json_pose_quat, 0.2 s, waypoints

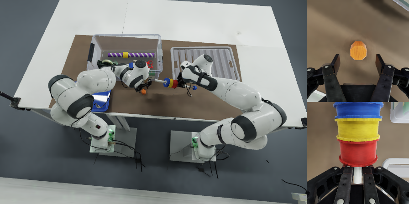R 363 -151 134, -4 39 -92, 99 12 1, 16. L 336 105 57, 0 0 -100, 56 -83 0, 68. Camera -240 -4 1171, 39 2 -92, 7 -100 1
{"right": {"position": [0.363, -0.151, 0.134], "rotation": [0.147, -0.649, -0.733, -0.139], "gripper": 0.016}, "left": {"position": [0.336, 0.105, 0.057], "rotation": [0.002, 0.957, 0.291, 0.001], "gripper": 0.068}}

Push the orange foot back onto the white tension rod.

{"right": {"gripper": 0.000}, "left": {"position": [0.337, 0.105, 0.055], "rotation": [-0.001, 0.956, 0.292, -0.001]}}
